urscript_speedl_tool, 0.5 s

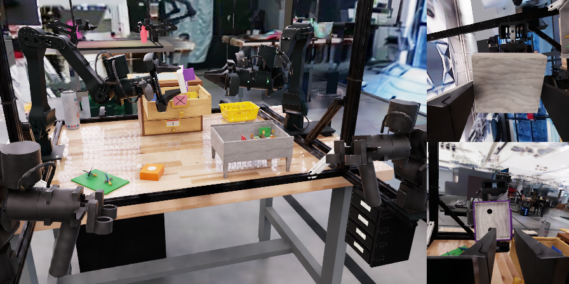R -16 223 1159, -99 -11 -6, -4 -13 99, 16. L -103 232 1145, 98 -18 2, 17 97 19, 66. Camera 503, 0 36 93, 100 0 0

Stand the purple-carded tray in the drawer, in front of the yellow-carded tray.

speedl(in_tool([0.000, 0.000, 0.000, 0.00, 0.00, 0.00]), a=5) # right
rq_move(203) # right
speedl(in_tool([0.019, 0.011, 0.006, 0.11, 0.01, -0.07]), a=5) # left
rq_move(78) # left
